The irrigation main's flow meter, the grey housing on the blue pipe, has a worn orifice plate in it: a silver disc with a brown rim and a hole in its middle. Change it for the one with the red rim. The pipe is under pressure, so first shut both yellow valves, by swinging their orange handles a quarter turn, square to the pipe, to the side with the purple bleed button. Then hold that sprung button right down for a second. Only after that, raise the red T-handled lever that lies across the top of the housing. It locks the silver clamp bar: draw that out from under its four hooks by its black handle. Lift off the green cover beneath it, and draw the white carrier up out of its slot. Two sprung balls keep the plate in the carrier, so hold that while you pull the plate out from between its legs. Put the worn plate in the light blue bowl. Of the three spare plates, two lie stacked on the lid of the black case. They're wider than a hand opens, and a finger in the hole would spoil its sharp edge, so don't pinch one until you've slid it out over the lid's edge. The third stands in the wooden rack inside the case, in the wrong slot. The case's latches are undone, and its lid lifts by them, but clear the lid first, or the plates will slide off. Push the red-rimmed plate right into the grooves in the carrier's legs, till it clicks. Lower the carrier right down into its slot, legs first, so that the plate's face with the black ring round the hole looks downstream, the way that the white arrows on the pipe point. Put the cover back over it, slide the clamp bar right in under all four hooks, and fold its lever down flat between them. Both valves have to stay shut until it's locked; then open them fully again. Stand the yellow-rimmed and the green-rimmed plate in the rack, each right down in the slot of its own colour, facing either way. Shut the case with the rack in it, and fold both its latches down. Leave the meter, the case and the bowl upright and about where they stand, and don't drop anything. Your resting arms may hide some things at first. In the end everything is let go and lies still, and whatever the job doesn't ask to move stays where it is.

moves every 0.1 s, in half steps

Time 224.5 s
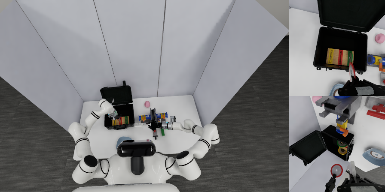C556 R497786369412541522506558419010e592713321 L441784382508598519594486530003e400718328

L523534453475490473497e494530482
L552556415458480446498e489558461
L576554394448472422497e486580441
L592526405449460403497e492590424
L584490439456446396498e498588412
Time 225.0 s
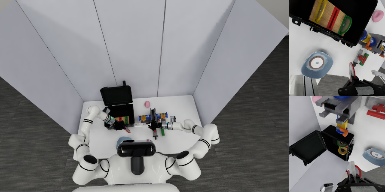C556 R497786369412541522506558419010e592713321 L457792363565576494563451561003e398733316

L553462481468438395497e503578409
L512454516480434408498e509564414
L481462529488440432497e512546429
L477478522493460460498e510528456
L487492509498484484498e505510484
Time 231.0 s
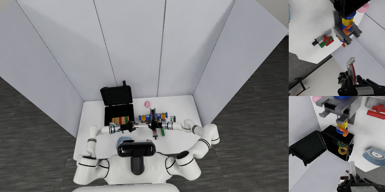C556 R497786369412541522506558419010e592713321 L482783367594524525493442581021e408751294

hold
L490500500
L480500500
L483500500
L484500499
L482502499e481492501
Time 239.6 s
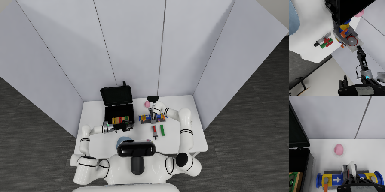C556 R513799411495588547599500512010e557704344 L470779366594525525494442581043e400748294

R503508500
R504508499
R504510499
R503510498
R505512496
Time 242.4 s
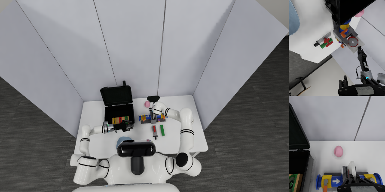C556 R513798412495587549599500512010e558703344 L470779366594525525494442581043e400748294

R500508497
R499508498
R502510499
R502510499
R502510499
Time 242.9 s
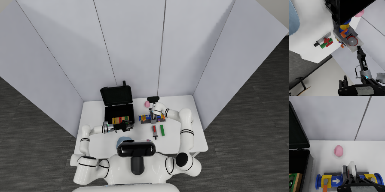C556 R513799411494587549599500512010e558704343 L470779366594525525494442581043e400748294

R502510499
R503510500
R503508500
R500508497
R500510497
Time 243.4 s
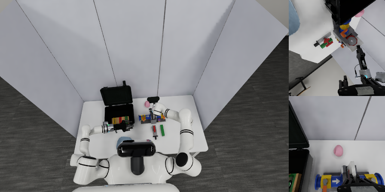C556 R513800411495587550599499512010e557705343 L470779366594525525494442581043e400748294

R499508498
R499506498
R500506497e505512496
R500506497
R500506497
R500506497
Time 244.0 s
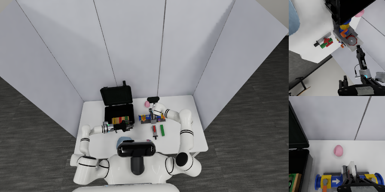C556 R513800412495587550599499512010e558706343 L470779366594525525494442581043e400748294

R500506497
R500506497
R500506497
R500506497
R500506497
R500506497
R500506497
R500496497
R500486497
R500478500
R501474502
R501484502
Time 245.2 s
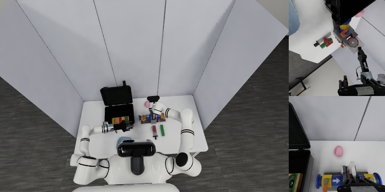C556 R513796411494587549599500512010e559704343 L470779366594525525494442581043e400748294

R501494502
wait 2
R500504500
R500508500
R500510500
R502512499
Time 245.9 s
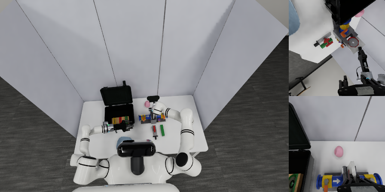C556 R513797411494587549599500512010e559704343 L470779366594525525494442581043e400748294

R503512500501502502491
R502510499
R503508498
R500508497
R500510497
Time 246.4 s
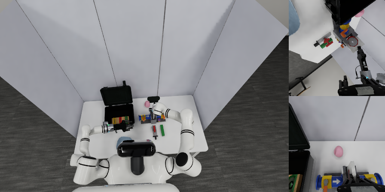C556 R513798411494586550599501511010e559705343 L470779366594525525494442581043e400748294

R500510500
R503510500
R502508499
R502508499
R502508499
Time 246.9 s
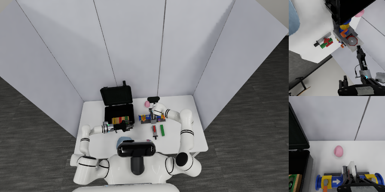C556 R513799412494586550599500511010e558706343 L470779366594525525494442581043e400748294

R500510497
R500510497
R500510497
R499506498
R499506498
R499506498
R499506498
R499506498
R499506496
R499506496
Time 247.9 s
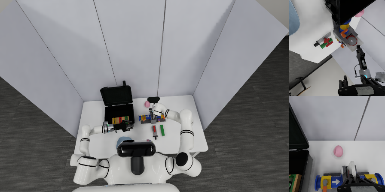C556 R514800412494586550599500511010e558706343 L470779366594525525494442581043e400748294

R499506498
R499506498
R500506497
R499506496
R499508496
R499508498
R498496497
R499486496
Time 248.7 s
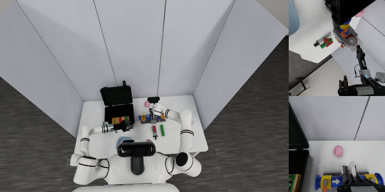C556 R513800411494587550599500511010e558706343 L470779366594525525494442581043e400748294

R500480497
R501474502
R501484502
R500494503
hold
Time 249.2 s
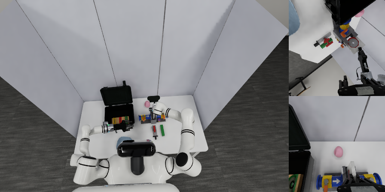C556 R513796411494586550599500511010e559704343 L470779366594525525494442581043e400748294

hold
R502504499
R502508499
R500510497502498499491
R500510497
R500510497
R500510497
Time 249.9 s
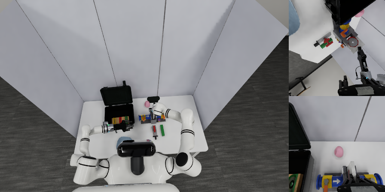C556 R513797411494586551599500512010e559705343 L470779366594525525494442581043e400748294

R502510499
R502510499
R502508499
R502508499
R503508500
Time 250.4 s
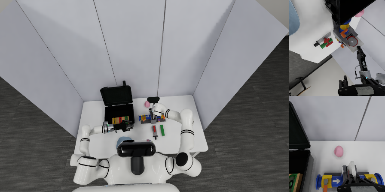C556 R513799411494586551599500512010e559705343 L470779366594525525494442581043e400748294

R502510499
R502508499
R502508499
R502508499
R502508499
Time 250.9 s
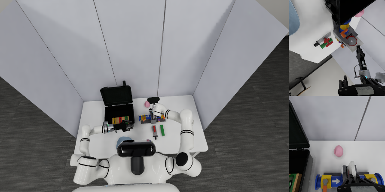C556 R513800411494586551599500512010e559706343 L470779366594525525494442581043e400748294

R500510497
R499508498
R499506498
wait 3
R499504498
R499506498
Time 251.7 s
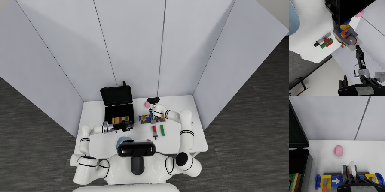C556 R513801411494586551599500512010e559707343 L470779366594525525494442581043e400748294

R499506498
R500506500
R500506500
R499506498
R499506498
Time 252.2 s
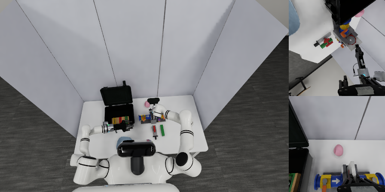C556 R513802411494586551599500512010e558708343 L470779366594525525494442581043e400748294

R500506500
hold
hold
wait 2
R500510500
R500520500
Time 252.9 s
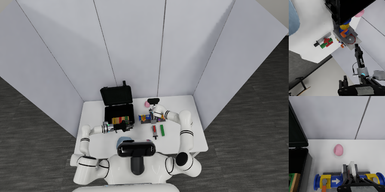C556 R513804411494586551599500512010e558709342 L470779366594525525494442581043e400748294

R499524498
R500524500
R498526501
R498528501
R499528498
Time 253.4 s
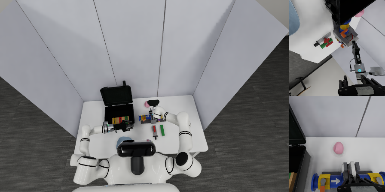C556 R513811411494586550599500512010e555713341 L470779366594525525494442581043e400748294

R499526498
R500528500
R498528501
R497528500
R499528498
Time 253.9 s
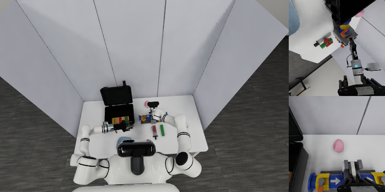C556 R513818412494586551599500512010e553718340 L470779366594525525494442581043e400748294

R499522498
R499518498
R500510500
hold
R500500500500500500517
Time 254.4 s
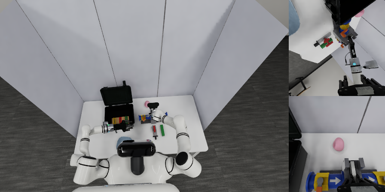C556 R513821412494586551599500512011e551720339 L470779366594525525494442581043e400748294

R500500500500500500517
R500500500500502500514
hold
hold
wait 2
R500488500
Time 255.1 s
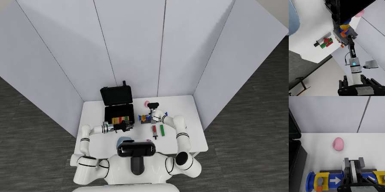C556 R513821411494586550599500511025e551720339 L470779366594525525494442581043e400748294

R500478500
R500472503
R502470503
R500470503
R502472503e514490502
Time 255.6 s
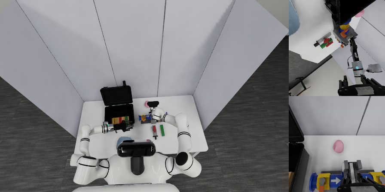C556 R513814411494586551599500511025e554716341 L470779366594525525494442581043e400748294

R502472499500500500508e516492501
R504476492499500498508
R506478491500500500514
R504476492500500500510
R505484496500500500506
